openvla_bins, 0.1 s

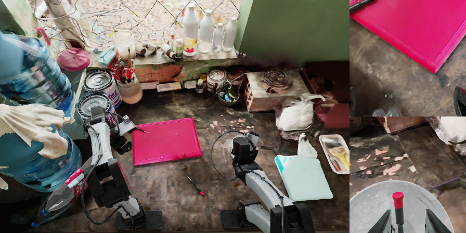R 347 132 940, 46 -32 83, 87 34 -35, 32. L -243 119 922, 21 36 91, 68 62 -39, 98. Camera 984, -3 -57 -82

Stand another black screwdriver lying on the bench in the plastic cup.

127 124 121 124 126 127 84 127 130 134 127 133 137 255
